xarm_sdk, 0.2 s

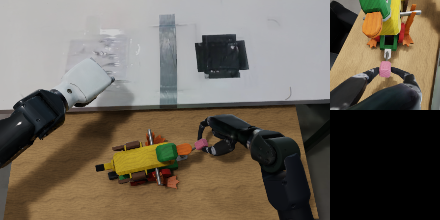R 436 -100 34, -25 50 -83, 92 38 -5, 21, tips 0 104 169, 1 144 186, -13 98 116, -31 103 119, -51 105 116. L 536 160 117, 20 -17 -96, 66 -71 26, 34, tips 37 89 175, 37 141 185, 37 94 119, 53 96 115, 70 102 112. Camera 126 -17 905, 42 2 -91, 4 -100 0
right.set_servo_cartesian([435.6, -99.6, 33.9, -176.4, -33.8, 110.5])
right.set_gripper_position(202)
right.move_thumb(0.3, 103.8, 168.9)
right.move_index(1.2, 144.0, 185.7)
right.move_middle(-13.1, 97.9, 116.4)
right.move_ring(-30.8, 102.8, 119.0)
right.move_little(-51.4, 104.5, 115.6)
left.set_servo_cartesian([535.5, 159.8, 117.5, 164.7, -1.6, 43.5])
left.set_gripper_position(340)
left.move_thumb(36.6, 89.4, 174.6)
left.move_index(37.4, 141.1, 184.7)
left.move_middle(37.2, 94.0, 118.8)
left.move_ring(53.3, 96.2, 114.9)
left.move_little(70.4, 102.2, 111.5)

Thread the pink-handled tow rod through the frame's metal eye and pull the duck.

right.set_servo_cartesian([436.5, -101.3, 31.8, -176.5, -36.1, 110.3])
right.set_gripper_position(0)
right.move_thumb(0.4, 103.6, 169.0)
right.move_index(1.2, 143.8, 185.6)
left.set_servo_cartesian([535.7, 160.0, 117.5, 164.7, -1.6, 43.5])
left.set_gripper_position(395)
left.move_thumb(36.6, 90.3, 174.3)
left.move_index(37.4, 140.8, 184.6)
left.move_little(70.4, 102.2, 111.4)
